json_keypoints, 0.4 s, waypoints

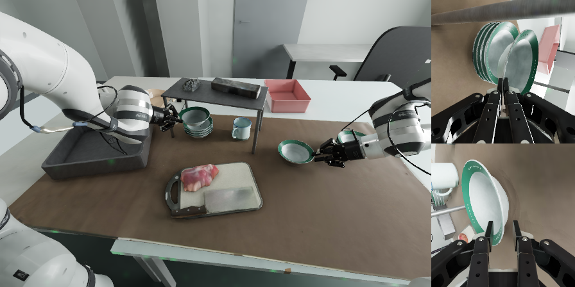R 543 -347 51, 29 73 -62, -25 -56 -79, 30. L 627 267 147, 62 -54 -57, 42 -39 82, 5. Camera -73 3 623, 75 11 -65, 12 -99 -2
{"right": {"points": [507.9, -434.8, 125.3, 549.1, -333.1, 70.7, 536.6, -361.1, 31.7]}, "left": {"points": [552.9, 332.0, 215.3, 632.0, 262.0, 157.2, 621.7, 271.5, 136.9]}}

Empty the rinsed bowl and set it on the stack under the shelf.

{"right": {"points": [512.1, -431.2, 117.7, 556.0, -329.6, 65.2, 544.0, -357.2, 25.3]}, "left": {"points": [584.9, 319.4, 176.5, 664.1, 252.5, 115.2, 655.2, 260.3, 98.6]}}
